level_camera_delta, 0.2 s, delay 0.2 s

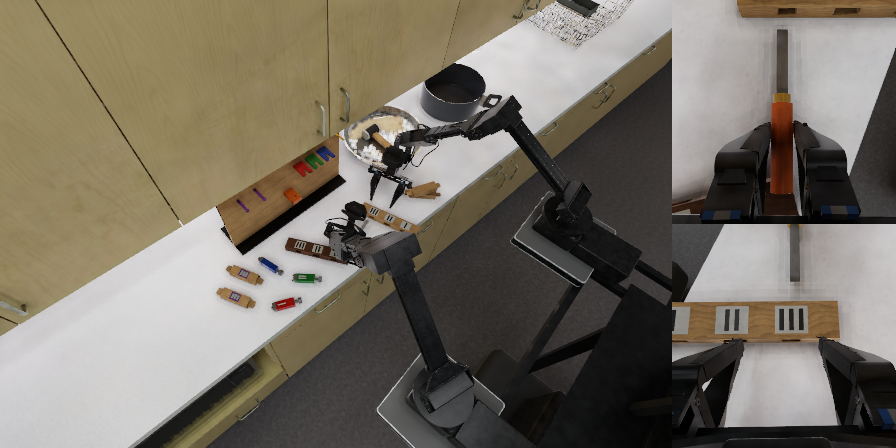R 155 1084 748, -33 73 -60, -88 -1 47, 64. L 61 1098 607, 28 82 50, 87 0 -49, 18. Camera 1132, 0 86 52, 100 0 0

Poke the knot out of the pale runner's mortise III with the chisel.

R500512515497502500501 L501502498499500500486
